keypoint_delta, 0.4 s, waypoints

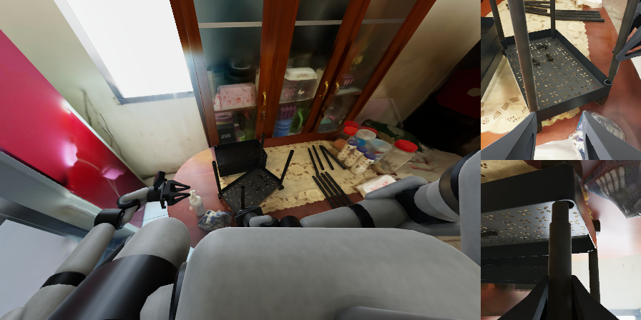R 11 554 237, -27 71 65, -92 1 -39, 15. L -218 485 294, 93 25 26, 27 -1 -96, 33. Base. Camera 691, 0 72 70, 100 0 0

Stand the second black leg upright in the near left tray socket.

R498503503486500494514499506 L500500500502500496499500504 B500500500
